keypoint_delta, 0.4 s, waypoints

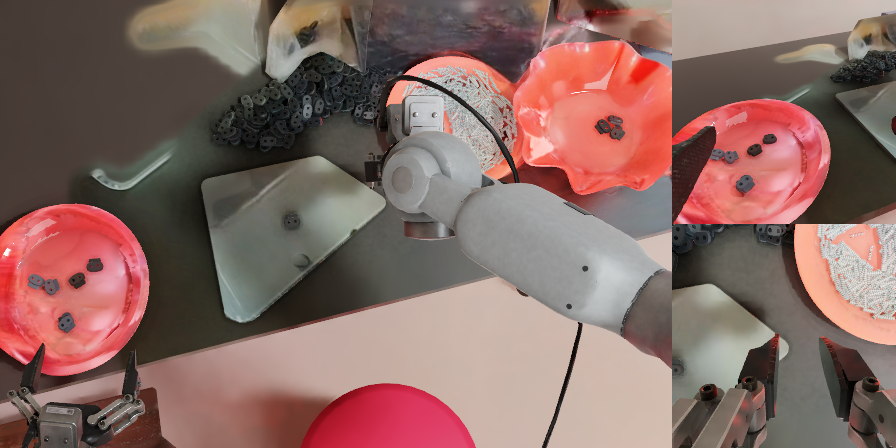R 75 1272 491, -4 93 36, 100 3 5, 29. L -285 1230 257, 7 28 96, 100 -1 -7, 100. Camera 1376, 0 95 31, 100 0 0

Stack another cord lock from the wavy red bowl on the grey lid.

R637492540498496513507500500
